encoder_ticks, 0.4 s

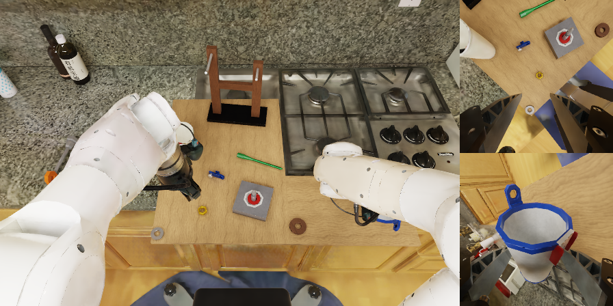R joints 69 -71 -80 -120 0 -19 57, 400 -370 116, 22 -61 -76, 30 78 -54, 75. L joints -82 -91 84 -107 -125 39 -48, 370 140 169, 9 -10 -99, -71 -71 1, 49. Camera -3 -2 877, 57 4 -82, 3 -100 -3
2830,1240,1137,686,2050,1836,2700,75,1118,1015,3005,826,628,2492,1500,49

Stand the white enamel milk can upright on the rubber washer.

2831,1253,1175,806,2261,1791,2741,34,1118,1015,3005,826,628,2492,1500,50
